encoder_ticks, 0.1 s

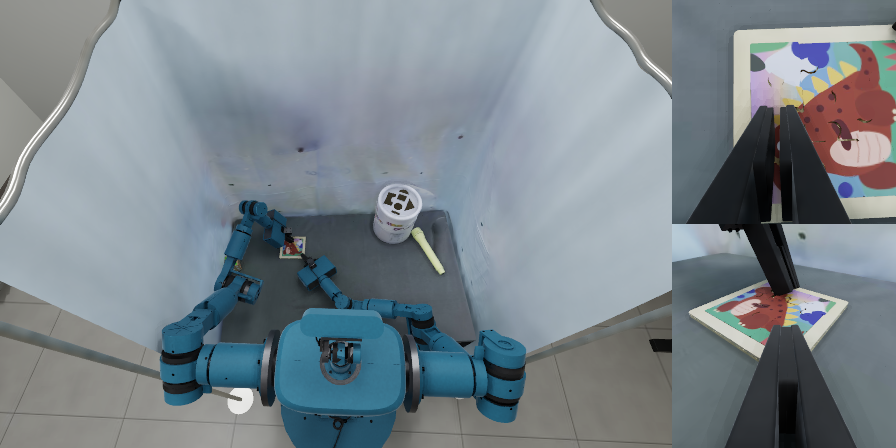R joints 132 -105 -12 48 -46 -39 -69, 512 173 20, 76 59 -28, 62 -79 1, 0. L joints -128 -93 107 -67 -35 94 68, 594 239 19, 1 -48 -88, -100 -2 0, 3. Camera -124 6 1382, 51 2 -86, 4 -100 0
3549,853,1910,2599,1529,1608,1265,0,593,993,3260,1283,1648,3121,2819,3

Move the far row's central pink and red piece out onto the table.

3549,853,1910,2600,1529,1608,1265,0,584,992,3257,1269,1647,3138,2807,0
